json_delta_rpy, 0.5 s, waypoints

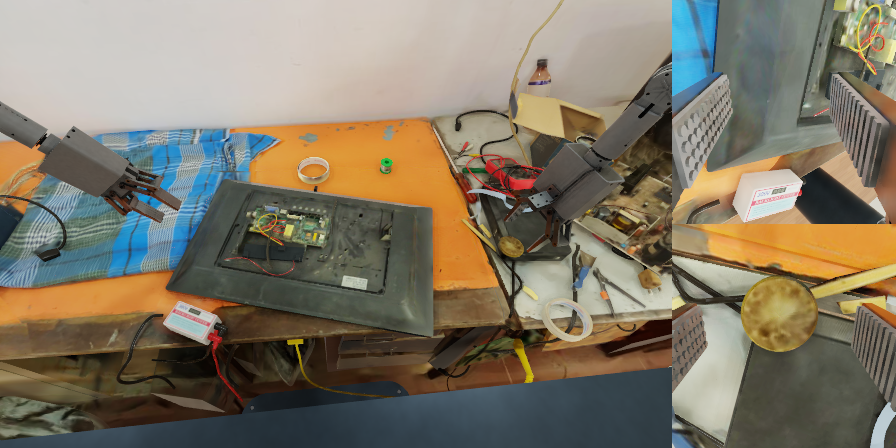R 413 -435 87, -2 17 -99, 98 18 1, 72. L 511 297 129, -6 -59 -81, -3 -81 59, 51. Base. Head -6 53. Camera 61 -5 634, 60 -6 -80, -10 -100 1

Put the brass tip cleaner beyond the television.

{"right": {"position": {"x": 0.0, "y": 4.5, "z": -41.0}, "rotation": {"roll": 0.0, "pitch": 0.1, "yaw": 0.0}, "grip": 0.91}, "left": {"grip": 0.66}, "head": {"pan": -0.1, "tilt": -0.1}}
